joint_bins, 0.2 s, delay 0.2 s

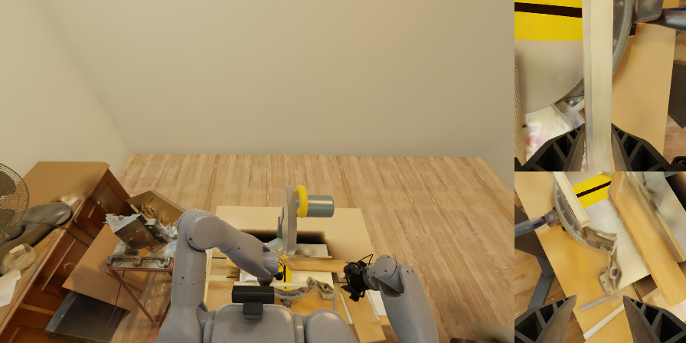R joints 3 37 11 -133 25 36 89, 184 -336 293, 16 31 -94, 88 -47 0, 35. L joints -40 -94 41 -122 -125 37 6, 210 -25 147, -1 0 -100, -100 -1 1, 18. Camera -80 -26 1239, 66 4 -75, 3 -100 -2

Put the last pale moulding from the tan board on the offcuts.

128 128 128 128 128 128 128 116 112 142 135 120 104 134 133 0
